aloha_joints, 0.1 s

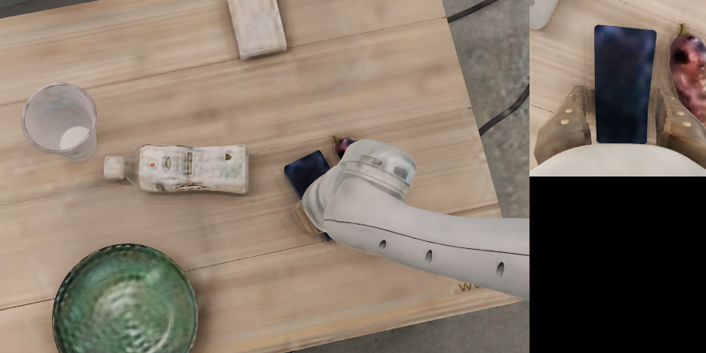R joints -34 55 64 98 -65 48 38, 487 -163 21, 23 7 -97, 30 -95 0, 83. Camera 243 -11 1242, 24 -6 -97, -25 -97 0
[-0.595, 0.963, 1.120, 1.711, -1.133, 0.846, 0.655, 0.55]

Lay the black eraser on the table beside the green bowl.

[-0.581, 0.972, 1.123, 1.694, -1.153, 0.867, 0.730, 0.28]
